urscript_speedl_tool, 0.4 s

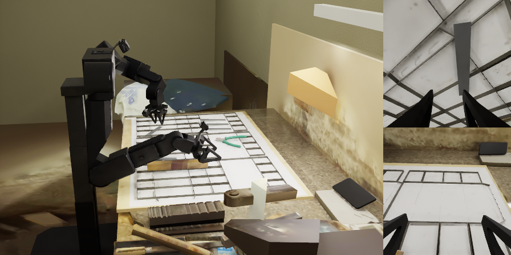R 97 673 1546, 92 37 10, 12 -2 -99, 100. L -171 723 2068, 10 99 13, -84 1 54, 40. Camera 781, 0 34 94, 100 0 0

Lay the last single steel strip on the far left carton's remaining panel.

speedl(in_tool([0.000, 0.000, 0.000, 0.00, 0.00, 0.00]), a=5) # right
rq_move(1) # right
speedl(in_tool([0.061, 0.021, 0.000, -0.01, -0.02, -0.18]), a=5) # left
rq_move(155) # left
